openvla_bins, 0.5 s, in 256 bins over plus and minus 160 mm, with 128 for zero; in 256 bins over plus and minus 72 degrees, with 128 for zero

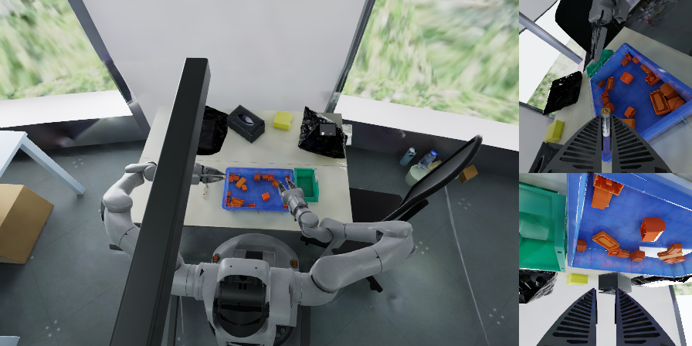R 118 44 1397, -25 -50 83, -96 24 -15, 29. L -187 15 1386, 84 6 53, -23 94 26, 12. Camera 1361, 1 -52 -86

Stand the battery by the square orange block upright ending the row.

128 128 128 128 128 128 64 58 195 143 75 131 65 0
